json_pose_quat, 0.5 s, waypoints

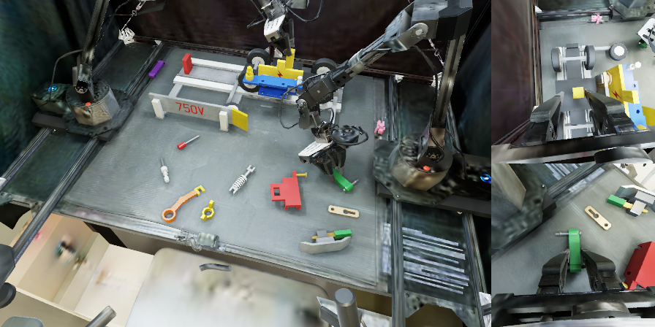R -53 -276 14, -44 -54 -72, -78 63 0, 21. L 289 -79 151, 0 -57 -82, -100 0 0, 42. Camera -563 -161 708, 57 15 -81, 25 -97 -1
{"right": {"position": [-0.053, -0.276, 0.014], "rotation": [0.339, 0.398, -0.837, 0.162], "gripper": 0.021}, "left": {"position": [0.289, -0.079, 0.151], "rotation": [0.210, 0.674, -0.675, 0.212], "gripper": 0.042}}

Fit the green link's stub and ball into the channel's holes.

{"right": {"gripper": 0.010}, "left": {"position": [0.278, -0.052, 0.188], "rotation": [0.210, 0.673, -0.681, 0.199]}}
